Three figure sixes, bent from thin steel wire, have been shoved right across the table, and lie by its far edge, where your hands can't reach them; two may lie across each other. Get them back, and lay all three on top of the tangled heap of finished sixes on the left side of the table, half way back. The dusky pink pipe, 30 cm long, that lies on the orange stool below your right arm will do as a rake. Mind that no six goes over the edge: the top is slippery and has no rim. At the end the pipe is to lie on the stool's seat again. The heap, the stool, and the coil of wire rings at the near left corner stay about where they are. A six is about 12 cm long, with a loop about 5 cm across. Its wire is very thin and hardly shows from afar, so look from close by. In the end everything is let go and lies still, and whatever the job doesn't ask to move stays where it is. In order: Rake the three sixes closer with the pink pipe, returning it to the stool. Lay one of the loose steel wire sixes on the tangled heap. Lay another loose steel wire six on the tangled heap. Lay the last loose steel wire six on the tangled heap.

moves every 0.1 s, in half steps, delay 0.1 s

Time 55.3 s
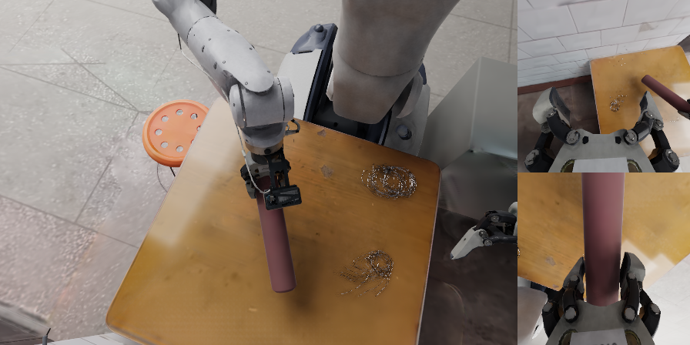C567 R507678310505595469401500484060e465619397 L579615256461558428413501549126e651623345

R544502392496514500490e564484411
R540500392494514501490
R536500406494512501490
R529500419496512500490
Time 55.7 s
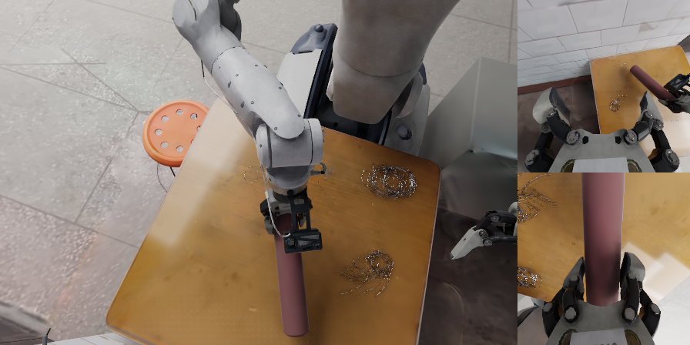C567 R516680290503594466400500492060e478618382 L579615256461558428413501549126e651623345

R520498439497510499490
R513494457497506499490
R502492474
R500490487
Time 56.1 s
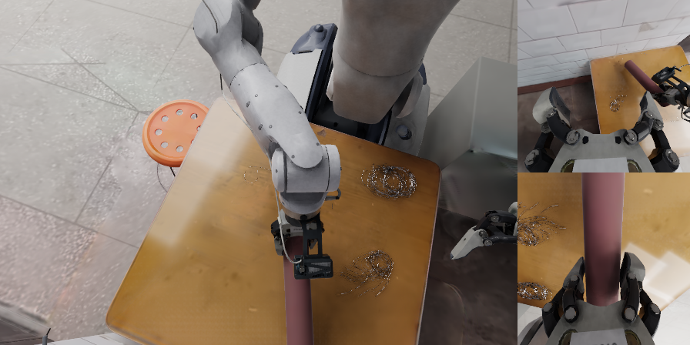C567 R520681283502594466400501496060e486617376 L579615256461558428413501549126e651623345

R498490492
R498490492
R498488492
R498488492
R499492494
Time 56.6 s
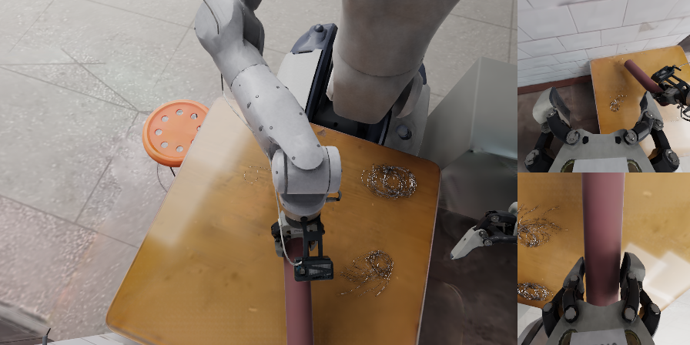C567 R520680282502594465400501496060e487616375 L579615256461558428413501549126e651623345

R498496496
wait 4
R500502487
R500502475
R502504458
